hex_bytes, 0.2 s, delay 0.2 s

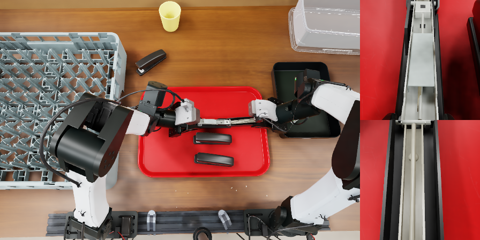R 241 758 236, -58 81 0, 1 1 100, 26. L 57 770 237, 89 46 0, 0 -1 -100, 29. Camera 785, 0 95 31, 100 0 0

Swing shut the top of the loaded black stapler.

8B17FC75E7FF8077F2BD4800800800800800800FFF
